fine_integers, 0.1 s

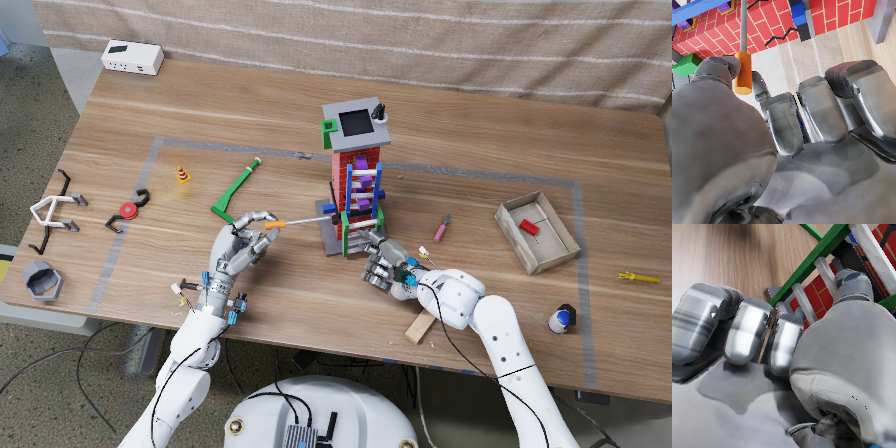R 551 -51 98, 44 90 1, 2 -2 100, 43, tips -53 -136 235, -50 -190 235, -20 -143 134, 1 -143 131, 21 -149 124. L 522 112 176, 34 -91 24, 92 27 -28, 12, tips -61 154 216, -62 175 217, -32 149 122, -11 151 120, 9 156 112. Camera 32 -62 1116, 47 6 -88, 12 -99 0
55098,-5129,9803,4845,19615,19890,4260,-5270,-13639,23503,-5008,-18999,23539,-2000,-14257,13447,100,-14336,13128,2068,-14888,12371,52246,11234,17648,6425,12898,-12609,1209,-6093,15450,21601,-6155,17548,21709,-3161,14879,12218,-1075,15092,11992,904,15630,11245

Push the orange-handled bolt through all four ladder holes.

55279,-4531,9728,5167,19315,19766,0,-5271,-13631,23504,-5006,-18991,23538,-1997,-14247,13458,100,-14336,13128,2068,-14888,12371,52248,11231,17646,6418,12900,-12605,0,-6095,15442,21604,-6150,17538,21706,-3161,14879,12218,-1075,15092,11992,904,15630,11245
